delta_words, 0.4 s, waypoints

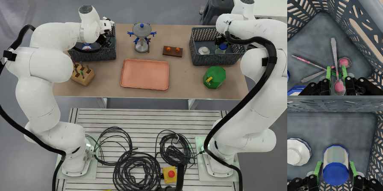R 515 982 842, 0 100 0, 100 1 3, 52. L -250 1000 860, 9 98 15, 86 0 -51, 21. Camera 1047, 1 89 45, 100 -1 0

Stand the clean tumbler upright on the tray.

R left 37 up 96 near 10 tipaway 1 cw 2 tipleft 10 close 40 L right 19 up 94 near 10 tipnear 3 ccw 3 tipright 8 close 1
